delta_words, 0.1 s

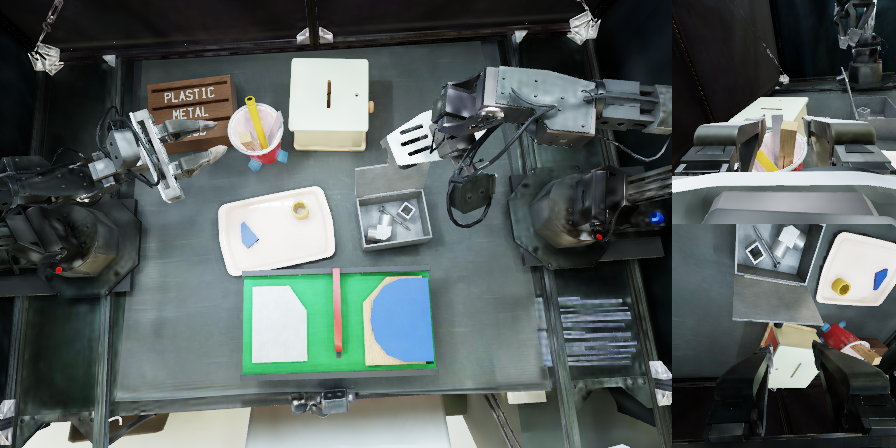R 104 630 250, -27 96 7, -89 -22 -39, 37. L -205 666 293, 92 7 39, 37 15 -92, 34. Camera 852, -1 98 21, 100 1 0

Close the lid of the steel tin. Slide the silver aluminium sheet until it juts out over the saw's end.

R left 7 up 9 away 23 tipnear 17 cw 7 tipright 9 open 1 L right 9 down 1 near 44 tipaway 6 cw 8 tipleft 11
